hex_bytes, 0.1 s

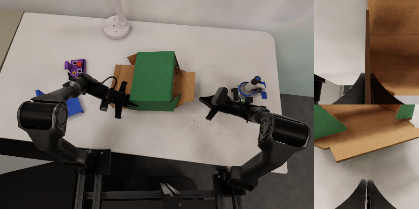R 207 818 322, -73 51 46, 54 0 84, 0. L -99 805 292, 72 69 -9, 11 1 99, 3. Camera 878, 0 94 34, 100 0 0

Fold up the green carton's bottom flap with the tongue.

8537AA86D8088197F6FFF800800800800800800FFF
